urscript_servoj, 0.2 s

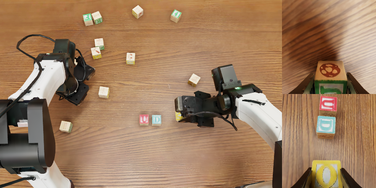R joints 11 93 48 -36 -40 -79, 257 -88 62, 0 65 -76, 100 5 5, 29. L joints 1 108 68 -50 0 30, 330 254 26, 1 -1 -100, -49 -87 0, 29. Camera 33 48 892, 33 -1 -94, 0 -100 1
servoj([0.1939, 1.6282, 0.8378, -0.6208, -0.6967, -1.3747]) # right
rq_move(179) # right
servoj([0.0144, 1.8893, 1.1896, -0.8662, -0.0046, 0.5181]) # left
rq_move(179) # left

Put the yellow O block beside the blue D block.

servoj([0.1593, 1.7026, 0.7593, -0.4498, -0.9786, -1.3394]) # right
rq_move(255) # right
rq_move(255) # left
